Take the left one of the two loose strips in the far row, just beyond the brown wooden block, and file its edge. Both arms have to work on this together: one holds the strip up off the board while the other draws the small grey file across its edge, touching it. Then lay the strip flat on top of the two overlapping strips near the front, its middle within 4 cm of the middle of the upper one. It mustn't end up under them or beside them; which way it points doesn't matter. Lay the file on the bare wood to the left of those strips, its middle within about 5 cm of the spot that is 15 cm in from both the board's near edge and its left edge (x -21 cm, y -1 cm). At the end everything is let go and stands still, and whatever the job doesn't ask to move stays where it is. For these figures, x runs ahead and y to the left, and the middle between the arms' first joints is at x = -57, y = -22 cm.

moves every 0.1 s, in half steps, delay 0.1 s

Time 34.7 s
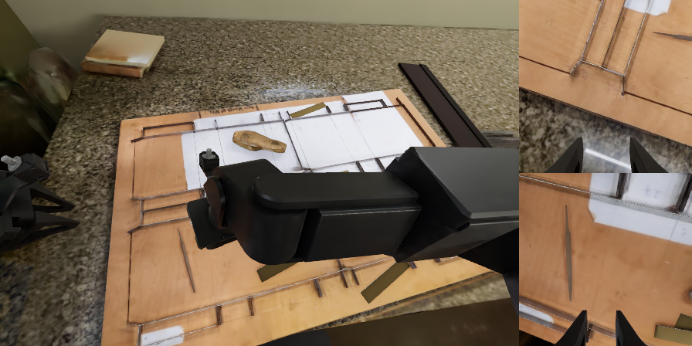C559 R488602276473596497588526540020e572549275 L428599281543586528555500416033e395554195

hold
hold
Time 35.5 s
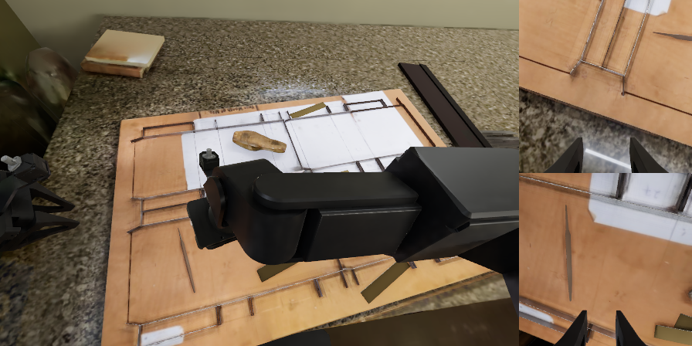C559 R488602276473596497588526540020e572549275 L428599281543586528555500416033e395554195

done
